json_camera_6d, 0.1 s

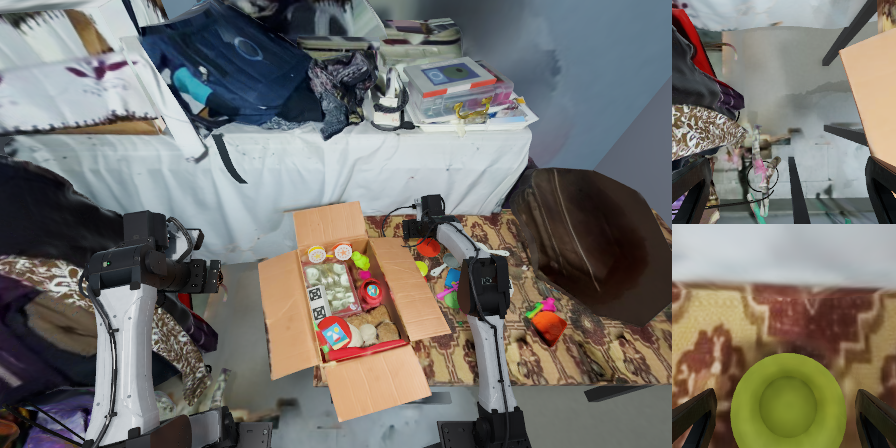R 299 20 1112, -4 6 100, 100 -6 4, 87. L -312 122 670, 1 24 97, 100 -1 0, 98. Camera 882, 0 -65 -76
{"right": {"position": [0.299, 0.020, 1.112], "rotation": [-0.065, -0.996, 0.062, 0.997, -0.062, 0.042], "gripper": 0.087}, "left": {"position": [-0.312, 0.122, 0.670], "rotation": [-0.008, -0.971, 0.239, 1.000, -0.009, -0.004], "gripper": 0.098}}

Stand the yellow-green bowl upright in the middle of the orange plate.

{"right": {"position": [0.299, 0.021, 1.113], "rotation": [-0.065, -0.995, 0.069, 0.997, -0.062, 0.043], "gripper": 0.086}, "left": {"position": [-0.312, 0.122, 0.670], "rotation": [-0.008, -0.971, 0.240, 1.000, -0.009, -0.004], "gripper": 0.098}}
